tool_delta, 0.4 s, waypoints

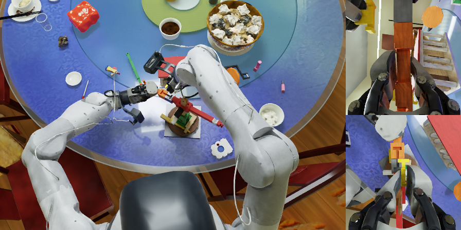R -14 888 454, -32 92 22, 56 -1 83, 6. L -72 972 481, 97 -13 21, 15 99 -8, 19. Camera 1139, -1 93 36, 100 1 0

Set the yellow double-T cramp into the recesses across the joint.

R502492521500499500494 L500500500500500500481
